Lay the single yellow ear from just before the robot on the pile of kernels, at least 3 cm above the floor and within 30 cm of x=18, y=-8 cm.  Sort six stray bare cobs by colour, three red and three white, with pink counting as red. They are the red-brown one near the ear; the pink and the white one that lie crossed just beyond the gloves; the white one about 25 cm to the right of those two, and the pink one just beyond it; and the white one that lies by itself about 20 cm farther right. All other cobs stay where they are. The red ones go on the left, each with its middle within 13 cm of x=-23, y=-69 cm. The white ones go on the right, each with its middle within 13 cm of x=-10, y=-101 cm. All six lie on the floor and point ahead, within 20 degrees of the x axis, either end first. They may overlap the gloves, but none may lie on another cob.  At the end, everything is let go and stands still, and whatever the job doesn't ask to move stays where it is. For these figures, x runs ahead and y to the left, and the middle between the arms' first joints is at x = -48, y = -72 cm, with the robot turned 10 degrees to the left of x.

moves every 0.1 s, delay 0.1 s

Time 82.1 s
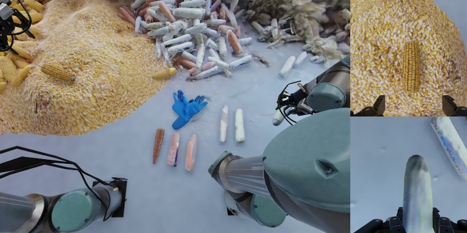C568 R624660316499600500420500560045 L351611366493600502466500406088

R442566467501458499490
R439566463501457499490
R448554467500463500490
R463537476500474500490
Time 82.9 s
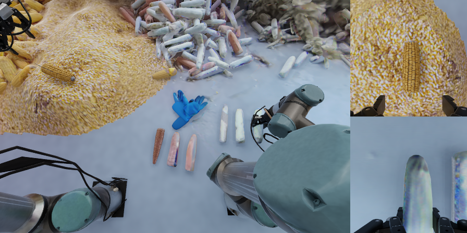C568 R605681305500600500402500518045 L351611366493600502466500406088

hold
hold
R500506501
R500511501
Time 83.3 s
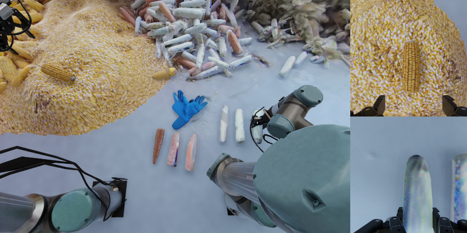C568 R605681305500600500401500517045 L351611366493600502466500406088

R500512501
R500512500
R500510500
R500508500501500500520
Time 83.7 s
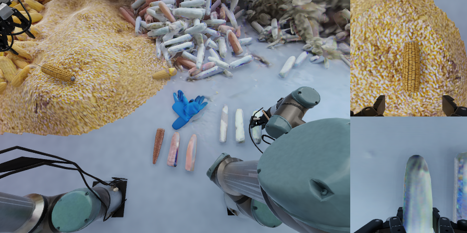C568 R605684305500600500401500517045 L351611366493600502466500406088

R500506500501500500520
R500504500501500500520
R501502500500501500520
R501480500500501500516
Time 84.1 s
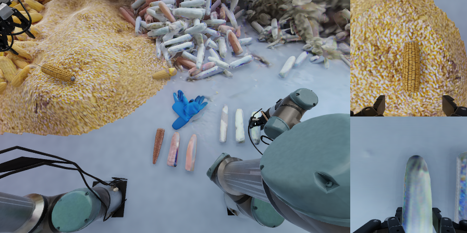C568 R605685305500600501401500516063 L351611366493600502466500406088

R501458500
R501434500500501500524
R501416500500500500524
R500406500500500500524
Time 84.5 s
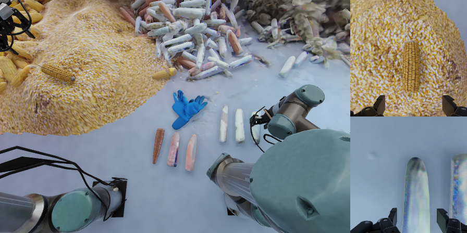C568 R605675305500600501401500517065 L351611366493600502466500406088

R499425499500500500524
R499422499500500500510
R499444499
R499461499
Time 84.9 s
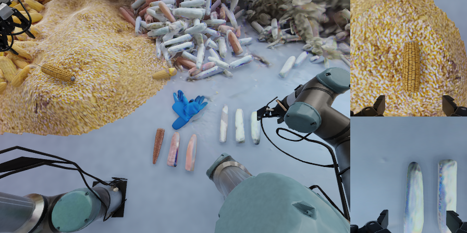C568 R605656305500600501401500517088 L351611366493600502466500406088

R500476499
R500488500
R500494500
R500496500
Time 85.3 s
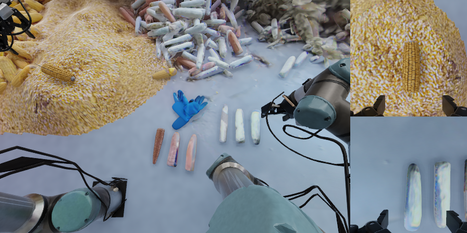C568 R605651305500600501401500516088 L351611366493600502466500406088

R500498500
hold
hold
hold
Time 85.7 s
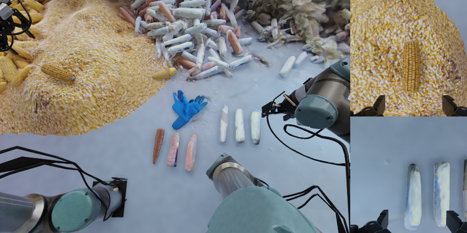C568 R605650305500600501401500517088 L351611366493600502466500406088

hold
hold
hold
hold
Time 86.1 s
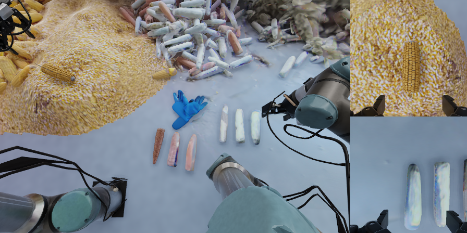C568 R605650305500600501401500517088 L351611366493600502466500406088

hold
hold
hold
hold
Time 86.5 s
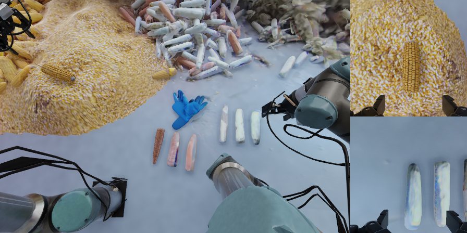C568 R605650305500600501401500517088 L351611366493600502466500406088

hold
hold
hold
hold
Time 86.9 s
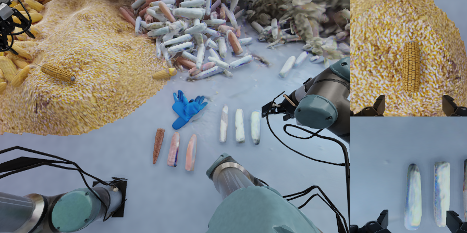C568 R605650305500600501401500517088 L351611366493600502466500406088

done
